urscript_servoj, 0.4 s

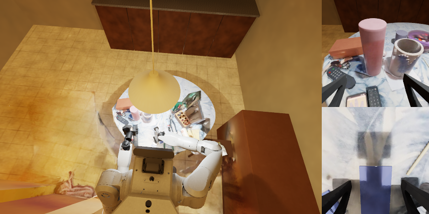R joints -46 -35 95 100 -103 -36 -52, 411 -9 14, 19 12 -98, 52 -85 0, 78. L joints -30 3 3 -125 4 26 1, 455 246 211, 94 -1 -34, -1 -100 0, 89. Camera 59 -26 1480, 43 2 -90, 8 -100 2
servoj([-0.8107, -0.6036, 1.6538, 1.7424, -1.7910, -0.6309, -0.9152]) # right
rq_move(35) # right
servoj([-0.5211, 0.0606, 0.0599, -2.1882, 0.0741, 0.4505, 0.0192]) # left
rq_move(2) # left

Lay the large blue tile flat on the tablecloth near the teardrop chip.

servoj([-0.8051, -0.6018, 1.6532, 1.7366, -1.7834, -0.6238, -0.9020]) # right
rq_move(136) # right
